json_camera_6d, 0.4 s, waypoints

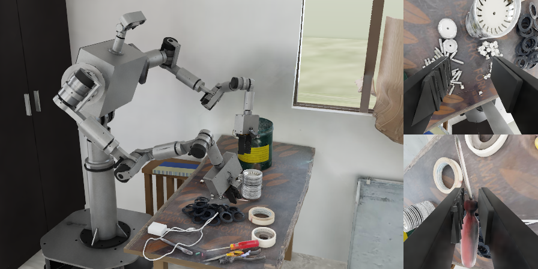R 121 232 1660, 37 77 53, -60 63 -49, 16. L 189 73 1996, -8 99 10, -57 3 -82, 48. Camera 928, 0 -94 -34
{"right": {"position": [0.121, 0.232, 1.660], "rotation": [0.711, 0.135, -0.690, -0.600, 0.629, -0.495], "gripper": 0.016}, "left": {"position": [0.189, 0.073, 1.996], "rotation": [0.821, 0.119, -0.558, -0.565, 0.035, -0.824], "gripper": 0.048}}

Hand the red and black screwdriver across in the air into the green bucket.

{"right": {"position": [0.096, 0.158, 1.749], "rotation": [0.832, 0.267, -0.486, -0.489, 0.766, -0.417], "gripper": 0.000}, "left": {"position": [0.121, 0.026, 1.980], "rotation": [0.901, 0.234, -0.364, -0.285, -0.313, -0.906], "gripper": 0.048}}
